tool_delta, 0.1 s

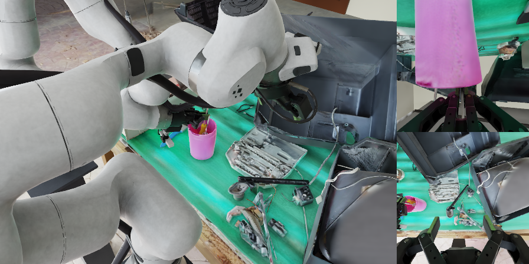R 196 441 561, 38 85 35, 69 -2 -72, 85. L 26 704 861, 80 39 47, -50 0 86, 6. Camera 865, 0 67 74, 100 0 0

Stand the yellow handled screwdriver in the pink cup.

R500500500500500500501 L500500500502498501516
